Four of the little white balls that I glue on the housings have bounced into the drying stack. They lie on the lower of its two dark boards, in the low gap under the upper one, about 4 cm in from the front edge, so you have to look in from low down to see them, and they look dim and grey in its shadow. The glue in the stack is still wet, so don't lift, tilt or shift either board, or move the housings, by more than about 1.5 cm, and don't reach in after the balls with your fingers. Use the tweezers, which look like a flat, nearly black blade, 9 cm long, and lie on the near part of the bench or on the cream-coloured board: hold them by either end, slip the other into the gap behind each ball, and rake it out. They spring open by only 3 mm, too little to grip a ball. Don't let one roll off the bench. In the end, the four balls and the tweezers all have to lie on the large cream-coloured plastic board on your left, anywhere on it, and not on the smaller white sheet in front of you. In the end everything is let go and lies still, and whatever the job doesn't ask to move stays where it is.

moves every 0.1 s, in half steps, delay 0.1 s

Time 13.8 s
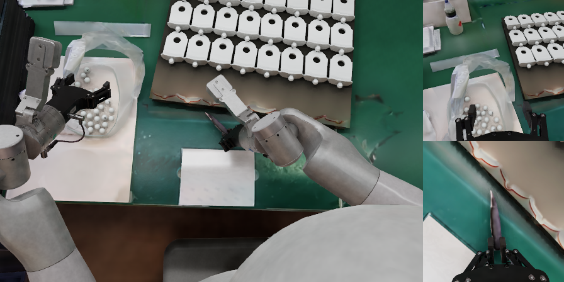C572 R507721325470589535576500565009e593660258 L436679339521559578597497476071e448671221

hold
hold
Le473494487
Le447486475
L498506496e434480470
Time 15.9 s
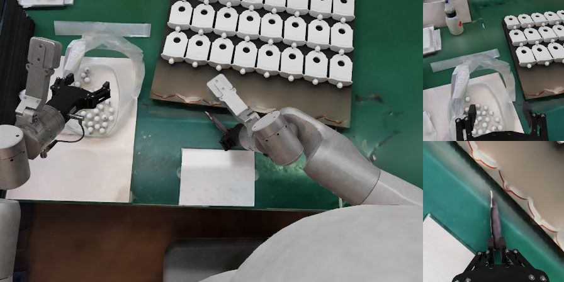C572 R507720326470588536576500565009e592660258 L436679339522559578597498475065e414652210

R476504507500526500492 L506508496496506500473
R470506508498534502492e443518491 L508510494494506500492
R460508504496534504492e440510499 L508512494494508502500
R469504516500534500492 L508512496494512502500
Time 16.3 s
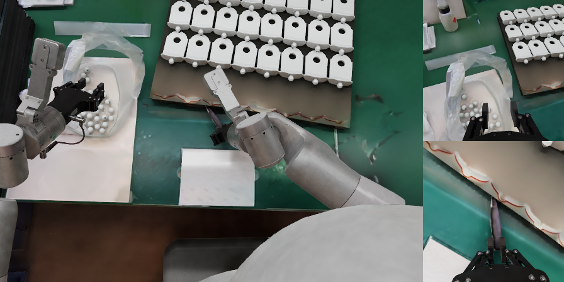C572 R503720329478588541588500548009e583664256 L437681338524562575596497471033e411650211

R467502512500530500492 L508514494492512504500
R468504506498524502492 L506516494492512504500
R477506521498514500492e467488524 L510518491492514504500e473468514
R482506535498506500492e478478541 L508520492492514504500e473468516
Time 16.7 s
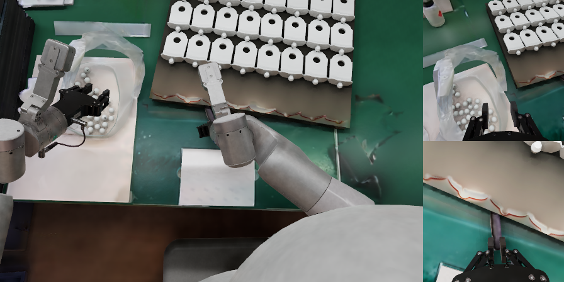C572 R497721332486588545595500530009e572665256 L439684336529566569593498463033e407646213

R484500541500502498492 L510520491492514504500
R474500530498500498492 L508522494492512504500
R469502512498492498492 L508522494492512504500
R470500504498484500492 L508524494492512504500
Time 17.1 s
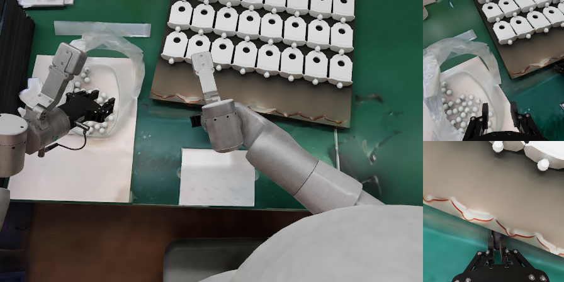C572 R493721338487589544596500529009e567661263 L441689334534571562589498454033e404642216

R470500502500474498492e512472539 L506524494492512506500
R468500504502468498492e515464549 L506524494494512506500
R476498509504464498492 L506524496494512504500
R480500507502464498492 L506526494494510504500
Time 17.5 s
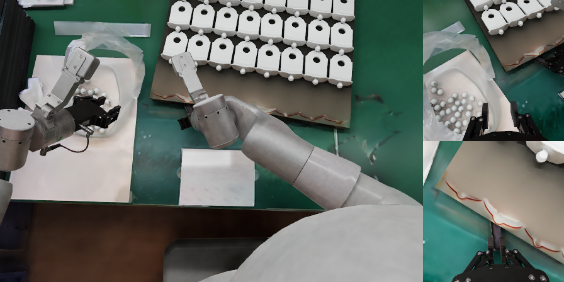C572 R485721337477589540588502547009e568656269 L443695332536576555584499446033e402640219

R484504505502464498492 L504524496496510504500
R488504505504464498492 L506524494494510504500
R492504504504466498492e516456541 L504524496494508504500
R492502502504468498492e512454539 L504522496496508504500
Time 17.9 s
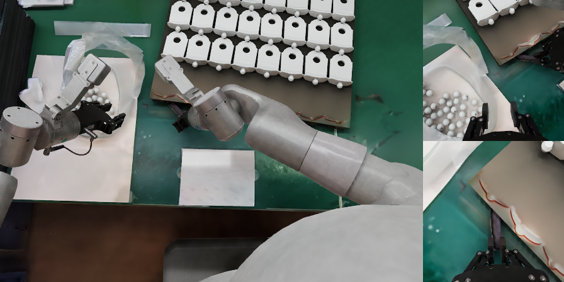C572 R479722336467588533573502568009e570649276 L445700331538579549580499440033e401639222

R492500500504480498492 L502518496496508504500
R492500494502490498492 L502514498498506502500
R489504489500494500492 L500508500500504502500
R489504489 L498506500
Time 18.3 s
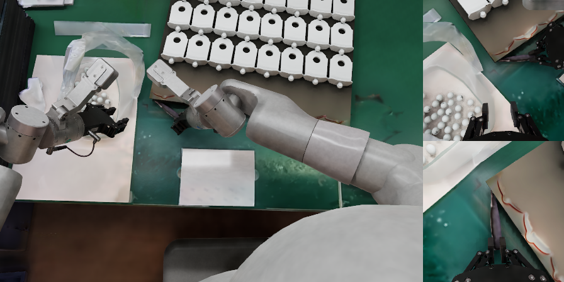C572 R477722335463588530563501577009e571645280 L446704330538581545577500436033e401639224

R491504490 L498502500
R491504488 L498502500498500500500
R493504488
R493504486 L498500502
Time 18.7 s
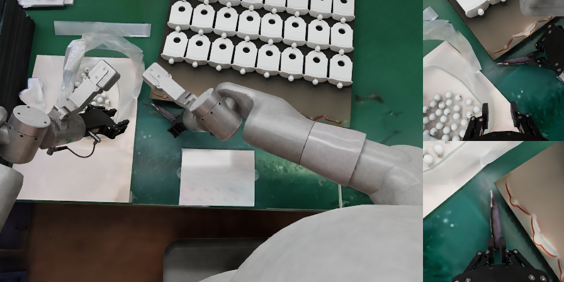C572 R475722333463588530563500578009e570645280 L446705329538581544576499435033e401639225

R491502486e498494504 L500502502500500500500
R493502490e498492506
hold
hold
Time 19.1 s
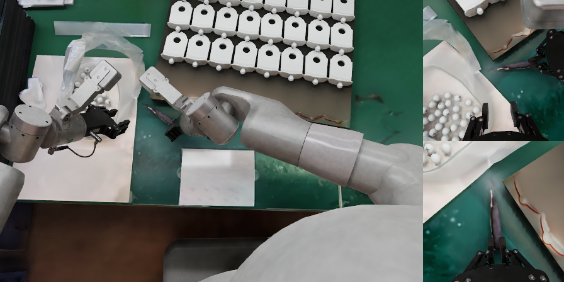C572 R474722331463588529563501578009e569644281 L446706330538582543576499435033e402639225

hold
hold
hold
hold
